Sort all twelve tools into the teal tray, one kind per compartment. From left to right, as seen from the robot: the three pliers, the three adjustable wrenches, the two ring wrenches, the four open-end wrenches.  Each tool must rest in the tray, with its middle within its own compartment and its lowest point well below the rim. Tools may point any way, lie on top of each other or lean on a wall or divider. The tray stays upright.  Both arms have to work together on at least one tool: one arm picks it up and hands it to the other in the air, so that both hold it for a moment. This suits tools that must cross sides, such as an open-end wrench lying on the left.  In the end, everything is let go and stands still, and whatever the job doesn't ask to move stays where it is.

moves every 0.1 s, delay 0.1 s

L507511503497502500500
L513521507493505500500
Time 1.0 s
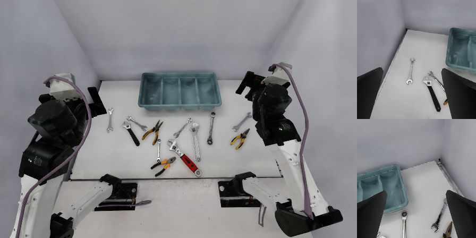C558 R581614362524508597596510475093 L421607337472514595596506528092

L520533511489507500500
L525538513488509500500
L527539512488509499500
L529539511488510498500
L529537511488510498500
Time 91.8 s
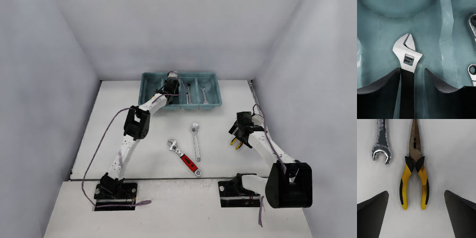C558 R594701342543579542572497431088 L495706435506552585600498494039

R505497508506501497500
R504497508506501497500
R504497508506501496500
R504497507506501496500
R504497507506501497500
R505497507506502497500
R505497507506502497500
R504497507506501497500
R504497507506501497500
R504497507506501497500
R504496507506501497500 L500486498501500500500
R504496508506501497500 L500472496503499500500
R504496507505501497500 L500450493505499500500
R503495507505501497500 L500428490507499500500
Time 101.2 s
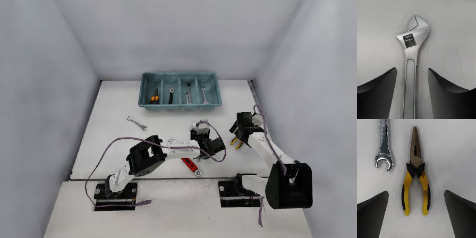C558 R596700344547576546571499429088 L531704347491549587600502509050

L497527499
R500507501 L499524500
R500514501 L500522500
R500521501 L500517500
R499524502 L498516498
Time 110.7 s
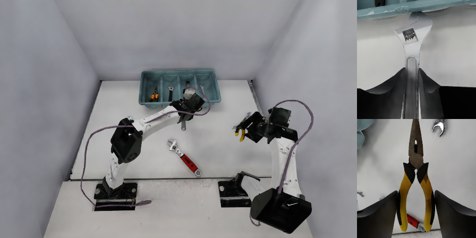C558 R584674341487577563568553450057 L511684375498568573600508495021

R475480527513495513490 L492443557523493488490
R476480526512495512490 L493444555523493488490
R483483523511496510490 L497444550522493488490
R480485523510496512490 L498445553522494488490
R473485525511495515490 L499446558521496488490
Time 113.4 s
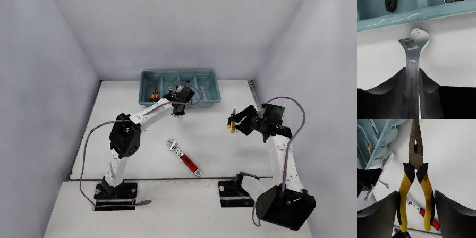C558 R573669350469564571559571462057 L502689380498578562599511489020

L503495508504499498490
L503494508505499498490
L503494508505499498490
L503494508505499498490
L503494508505499498490
L503494508505499498490
L504494508505499498490
L503494508505499498490
L504494508505499498490
L503494508505499498490
L504494508505499498490
L504494508505499498490
L503494508505499498490
L504494508505499498490
L503494508505499498490
L504494508505499498490
L504494508505499498490
L504494508505499498490
L503494508505499498490
L504494508505499498490
L503494508505499498490
L503494508505499498490
L504494508505499498490
L504494508505499498490
L504494508505499498490
L504494508505499498490
L503494508505499498490
L503495508505499498490
L503495507504499499490
L502495507504499499490
L502495506504499499490
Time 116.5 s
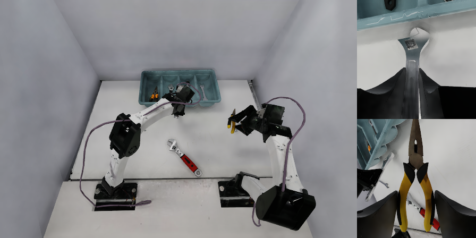C558 R573669350469564570559571461057 L502689380498578562599511489020

L502495506504499499490
L502495506504499499490
L502495506504499499490
L502495506504499499490
L502495506504499499490
L501496505503499500490
L500497503
L499498502
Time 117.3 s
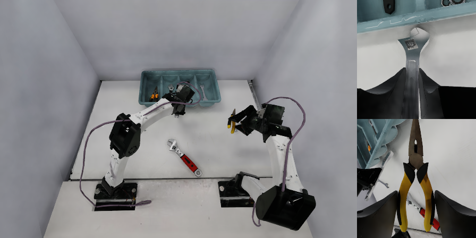C558 R573669350469564570559571461057 L503689381499577564599510489020

L499498502
L499498502
L499498501
L499498501
L499498502
L499498502
L499498501
L499498501
L499498501
R496499503501499502490 L500492506504498499490
R491498505502498504490 L501486511507497498490
R485496508504497507490 L503476518511496496490
R481494512505497509490 L505467524515495493490
R479491515507496511490 L506457531519494491490
R478488517508496512490 L508448536522493489490
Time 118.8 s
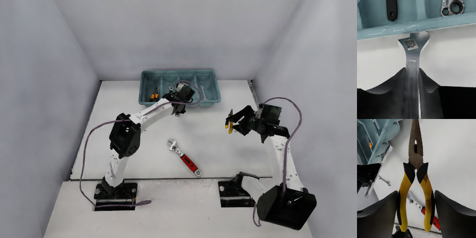C558 R568670351465562570557574464057 L503687384499573568599509492021

R484488514507497510490 L507450533521494489490
R476486517508496513490 L508443538524493488490
R467484520510494517490 L509437543527492486490
R470487517509494515490 L509437543527492486490
R481487513507496511490 L509437542527492486490
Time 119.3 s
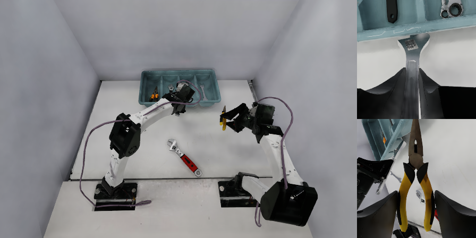C558 R561669355455555571550581469057 L503687384499573569599509492020

R493485510506499507490 L509437542527491486490
R497485508506499504490 L509438542526491486490
R498488506505499503490 L509438541526491486490
R498489505504499503490 L509438541526492486490
R499490505504499503490 L508438541526492486490
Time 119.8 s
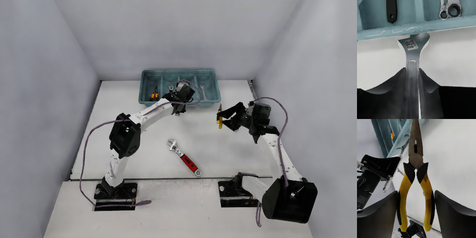C558 R558668356451550571546584472057 L504686385499572569599509492020

R499490505504499503490 L509438541526492486490
R499490505504499503490 L509439541526492486490
R498490504504499502490 L509438541526491486490
R498491504504499502490 L509438540526491486490
R499491504504499502490 L509438541526491486490
R499491505504500502490 L508439541526491486490
R500500500500500500490 L500500500500500500490
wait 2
L500498502
L500498502
L500498502
R500500500 L500498502
L500498502
L500498501
L500498501
L500498501
L500498502
L500498502
L500498501
L500498501
L500498502
L500498502
L500498501
L500498501
L500498502
L500498501
R495497503502499502490 L498489504503498499490
R490495506503498505490 L496480507505496498490
R483491510505497508490 L499468516511495495490
R478488514506496512490 L501456526517493492490
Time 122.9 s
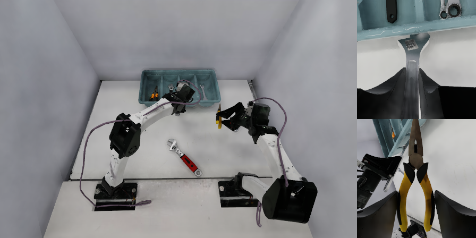C558 R556668357450548572544586474057 L504686385499572569599509492020

R482489512505496510490 L501456526517493493490
R481488512506496511490 L503449532520492491490
R480486513507496511490 L504441539524491489490
R472485515508494514490 L497441551524491489490
R478488512506495512490 L497441551524491489490
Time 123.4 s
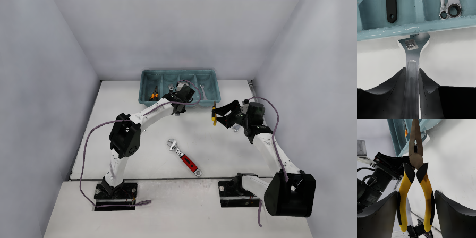C558 R549666361442538572535591480057 L504686385499572569599509492020

R486489509504496509490 L497441550524491489490
R495489505504498506490 L500443546523492489490
R497490503503499504490 L500443546524491489490
R498493502502499503490 L500443546524491489490
R498496501 L500443546524491488490
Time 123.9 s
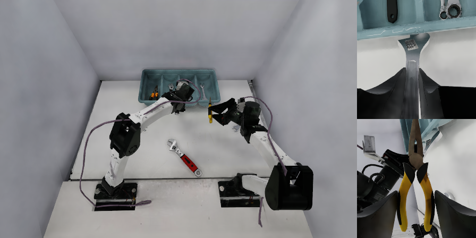C558 R545665363438532572530594484057 L503686386499572569599510491021

R498497501 L500443546524491488490
R498498501 L500443546524491488490
R499498501 L500443546524491488490
R499498501 L500443546524491488490
R499498500 L500443546524491488490
R499498501 L500443546524491488490
R499498501 L500443546524491488490
R500500500500500500490 L500500500500500500490
hold
L499499502
L499498502
L499499502
L500500501
L500500500500500500490
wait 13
L501495492502499498490
L502491483504498495490
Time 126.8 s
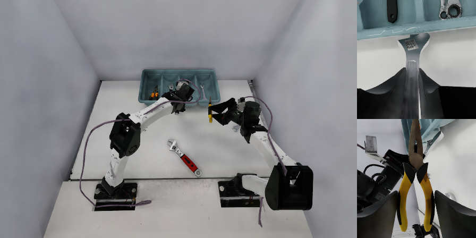C558 R545664363438531572529594484057 L503686386499572569599510491021

L504484471506497492490
L506468463509495489490
L512451461514496485490
L514445462516496484490
R495499502501499502490 L506444469520496486490
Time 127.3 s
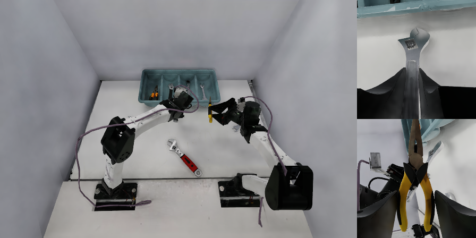C558 R545664363438531572529594484057 L502683374501568574600505494021

R491498504502498504490 L497444476523495489490
R491498504502498504490 L495456485519495492490
R486496507502497506490 L492453491521496493490
R483493508503496508490 L491448495524497494490
R485492507503496507490 L492458495520498495490
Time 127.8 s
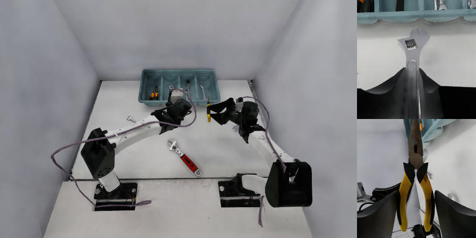C558 R542664365435528571526596486057 L500670367502550586600499498020

R480494507505495510490 L492462511517499496490
R476495507507495513490 L493467528514499496490
R471496508507494515490 L492475536512500497490
R473497506507494515490 L489484542509500498490
R478492505509495514490 L493491544506502498490
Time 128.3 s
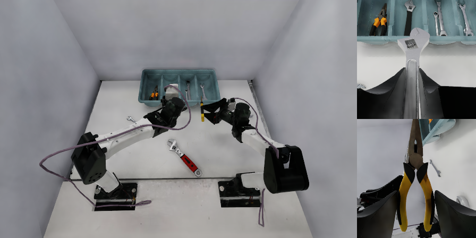C558 R533668367428519567514598487057 L493660375499535594600498502020

R483490503511496513490 L501497543504505498490
R486490501510497511490 L507497544503507498490
R489490500509498509490 L510490547504508496490
R491489500508498508490 L512482547506508494490
R494489501507499506490 L514483548506507494490
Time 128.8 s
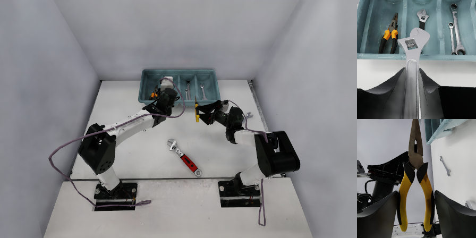C558 R528669367424507565504600494057 L487666391496537593600502504021

R497491501505500504490 L515487548506507494490
R498493500503500502490 L517491546505508495490
R499494500 L518495546504508495490
R499495501 L517496547503508495490
R499495501 L518493546504507495490
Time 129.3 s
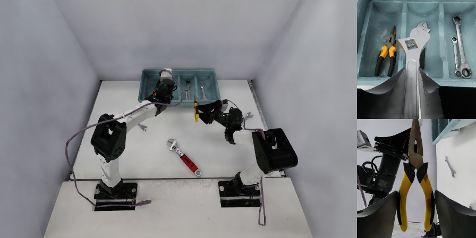C558 R528668367424503565501600497057 L486670408496537593600502503021

R499495501 L517494546504507495490
R499496501 L517496545503507496490
R499495501 L517498543502507496490
R499496501 L516504541501507496490
R499496501 L514510537501507497490
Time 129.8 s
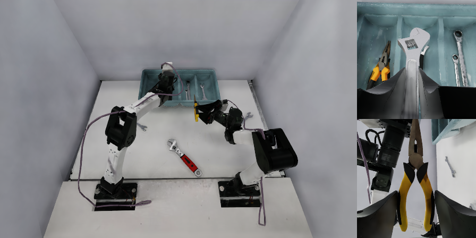C558 R528668367424503565501600497057 L487675425497536593600500503020

R499496501 L514510532501507497490
R499496501 L514517521501507497490
R499496501 L515521512502507497490
R499496501 L515518506503507496490
R499497501 L516514505505507495490
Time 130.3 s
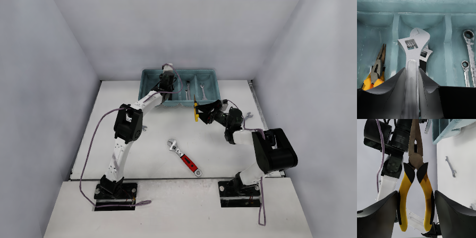C558 R527668367424502564501600497057 L487686432497539592600502503020

R500497501 L516514504505506495490
R500498501 L516513505505506495490
R501498502 L515506505505506495490
R501498502 L515498505505506495490
R501498502 L515492504505506495517
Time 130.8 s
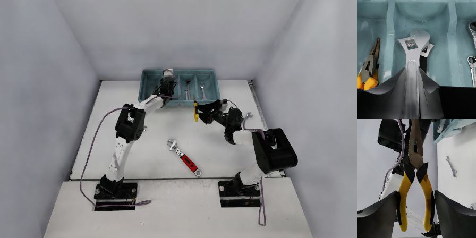C558 R527667367423502564501600498057 L487695432498540592600501502020

R501498502 L515489505505506495517
R501498502 L514490504504506496516
R501498502 L513498500500506498500
R501498502 L511503497498506499500
R501498502 L511505496497506499500
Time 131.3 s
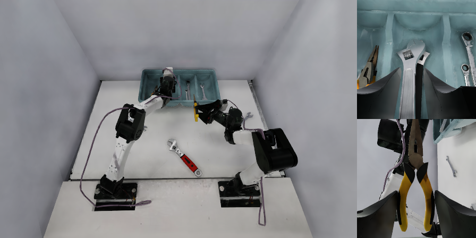C558 R527667367423502564501600498057 L488691434499533594600498502036

R501498502 L511505496497506499500
R501498501 L511493492496506499500
R500498501 L511480489496506499500
L512467482495507496540
L512454476495507493540
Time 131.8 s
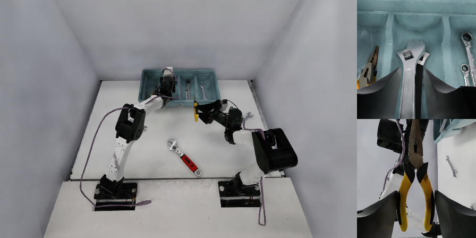C558 R527667367423502564501600498057 L488690434499534594600498502048

L512448473496507490539
L514458466494509484512
L517479458490511479508
L519502453485513476500
L521512452484514474500
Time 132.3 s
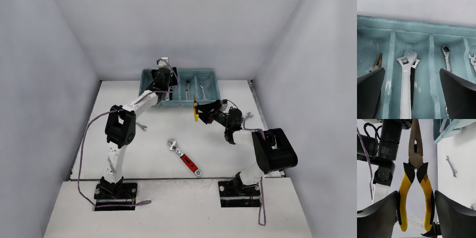C558 R527667367423502564501600498057 L488668425507530595598481499087

L523511453484515473500
L522506453486515471500
L522498455488514470500
L522493455489513469500
L523490455490513468500
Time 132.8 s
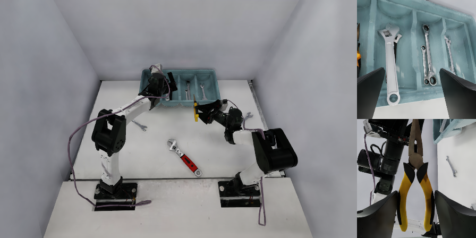C558 R527667367423502564501600498057 L490669413523536590590456495087

L524490455490514468500
L523492454489514468500
L522492455489514468500
L522492454489515469500
L522491453490515469500
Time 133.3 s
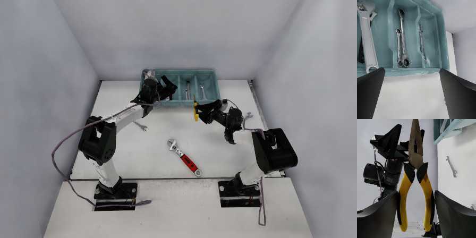C558 R527667367423502564501600498057 L493665399542530586567426494087

L524492453490515469500
L526494455490514470500
L523496464492513476500
L524501470493512480500
L525504473493512484500
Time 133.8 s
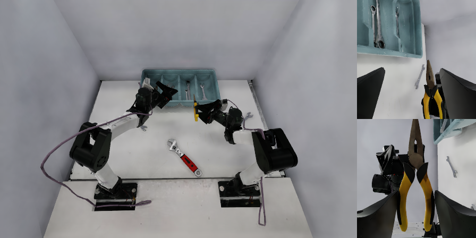C558 R527667367423502564501600498057 L496662389554520582542410495087

L526507473493512486500
L527510473493512488500
L524513475493511491500
L522516477493511493500
L521519479493510494500
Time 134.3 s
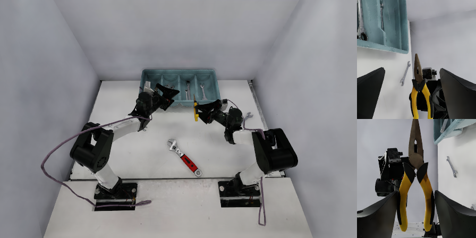C558 R527667367423502564501600498057 L500660386558513581530405493087

L522522480493510495500
L523525480492511496500
L521527481491510497500
L517527483491510498500
L515525483491509500500
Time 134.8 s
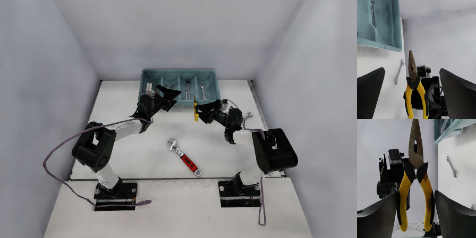C558 R527667367423502564501600498057 L502660385560508580524403492087

L514525484492509500500
L514526484492509501500
L514526484492509501500
L514526484491509502500
L514527484491509502500
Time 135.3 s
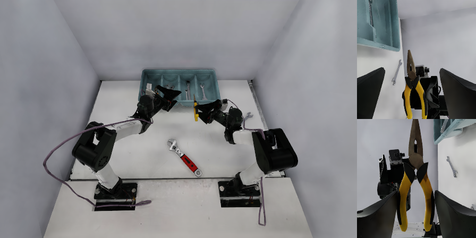C558 R527667367423502564501600498057 L502659384560507580522403492087

L514527484491509502500
L514527484491509502500
L514527484491509502500
L514527484491509502500
L513525486492509502500
L510520489493507502500
L505512493495504501500
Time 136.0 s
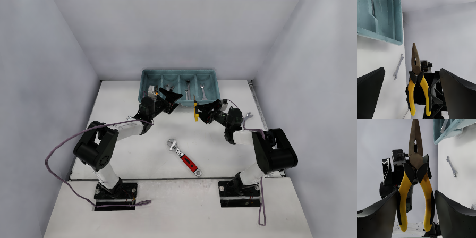C558 R527667367423502564501600498057 L505664382564512576523403496087

L502506496497503501500
L502504496498502501500
L502504497
L501504497
L501503498
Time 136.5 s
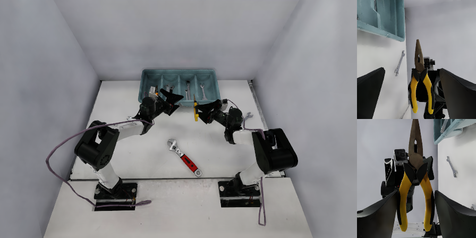C558 R527667367423502564501600498057 L506665381565513575523403496087

L501504498
L501503498
L501503498
L501503497
L501503498
L501503498
L501503498
L501503498
L506503497498502498500
L511503497497503495500
L520503498496503489500
L527500499497504485500
L533494500498504482500
L533485501500503481500
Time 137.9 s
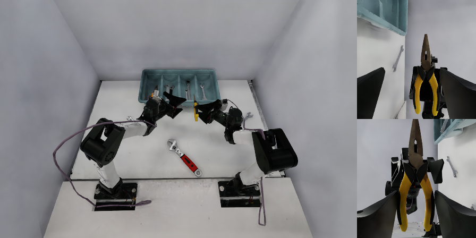C558 R527667367423502564501600498057 L511671379568515572517402504087

L525476504503502484500
L522469507505500487500
L517468510506498490500
L517471510506497492500
L516478509505497494500
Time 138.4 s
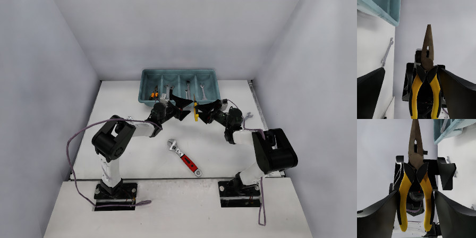C558 R527667367423502564501600498057 L521672378573509568506400507087

L511482509504497496500
L509483510504496496500
L508482510505496496500
L509484510504496497500
L510485509504497497500
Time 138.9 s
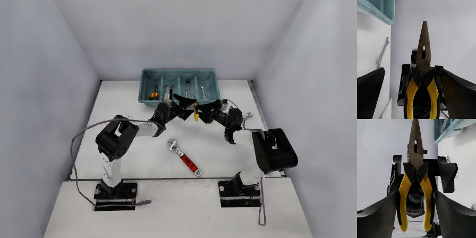C558 R527667367423502564501600498057 L525671378573507568504400506087

L507484509504497497500
L504484509504497497500
L502486509503497497500
L501486509503497497460
L501486509503497497460
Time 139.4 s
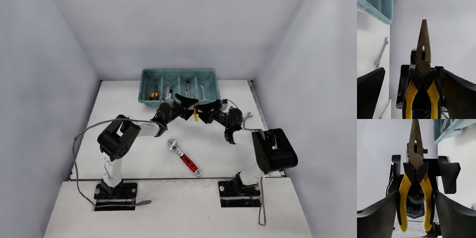C558 R527667367423502564501600498057 L527670378573506568504400505081

L501485509504497497460
R500497500 L500492507502497499460
R500496500 L500494507502497500460
R500496500503500501490 L500496507501497500461
R500496500503500501490 L500496507501497500461
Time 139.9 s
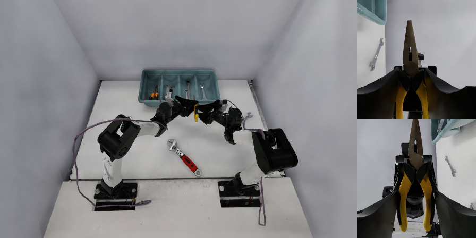C558 R527668367424504564501600495057 L528668379573503568501400504040

R500496500503500501490 L500496507501497500461
R500496500503500501490 L500496507501497500490
R500496500503500501490 L500496507501497500490
R500496500503500501490 L500496507501497500490
R500497499 L500497506
L499499504
R499500498 L499502503
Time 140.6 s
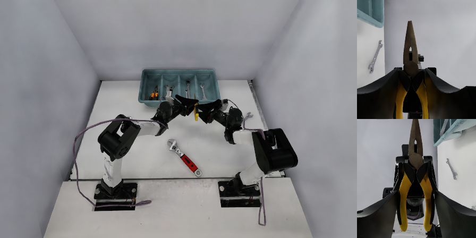C558 R528667368425502566500600498057 L528666380572502569501400501040

R499501497 L498502503
R499501497 L498502503
R499501497 L498502503
R499501497 L498502502
R499501497 L498502502
R499501497 L498502502
R499501497 L498502502
R499501497 L498502502
R499501497 L499502502
R499501497500498500530 L499502502
R499501497500498500530 L499502502
R499501497500498500528 L499502502
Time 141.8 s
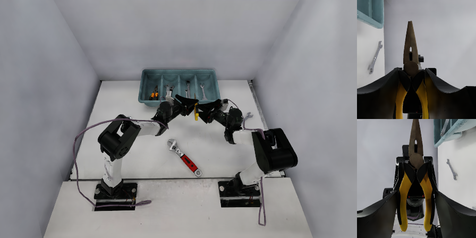C558 R527665368424498565499600502084 L528668380571504570502400504040

R500508500496500499500 L500495500
R500509500496500499500 L500494499
R500510500495500499500 L500495499
R500510500495500499500 L500495499
R513510497495500499500 L487491499504501500490
R526510495495500499500 L475488500505501500490
R539511495495500495474 L465488506507501505490
R548511499496502492474 L456487513508500510490
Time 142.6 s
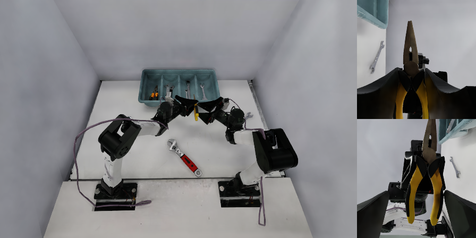C558 R532665367423497564499600503079 L525669381571506571502400506040

R543510500496502491482 L460481514510500511490
R529519508493501483500 L468475512512503515490
R520525519491501477500 L474473512512505519490
R517525528492503472500 L477472517512506523490
R518528530492504470500 L474470522513505525490
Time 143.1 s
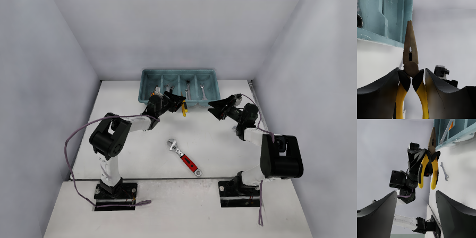C558 R544660372424503565514598512061 L510673392564520574524403505040

R521536528490506468500 L469472525513504526490
R522540528488507467500 L468476524512504527490
R524545528487509466500 L470478523511505528490
R525550527486509466500 L471480524511505528490
R525552524485509466500 L470486526510504529490
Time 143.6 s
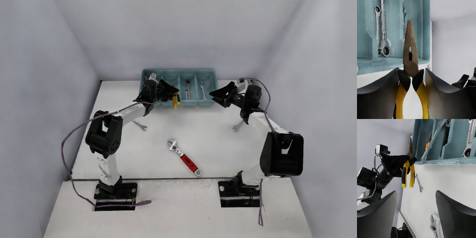C558 R549659386432522570546587517061 L498668404555532577554416497040

R525549522486508465500 L468496528508502530490
R524545521487507465500 L466505530506501531490
R525543519487507464500 L465506530505500531490
R526543518488507464500 L464502531506500531490
R527543517487507463500 L463498532507500530490
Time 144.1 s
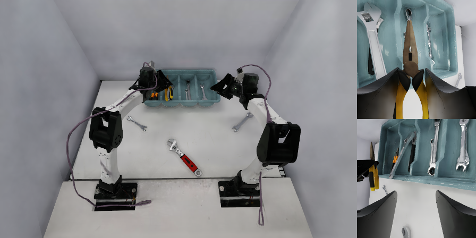C558 R555662400449541576573567514061 L487669417541546579579440494040

R528543515487507463500 L463495532508500530490
R529541515488507463500 L462495533507500530490
R531540513488507463500 L462495533507499531490
R532538513488507462500 L462494534507499531490
R532538512488506463500 L462501532506499530490
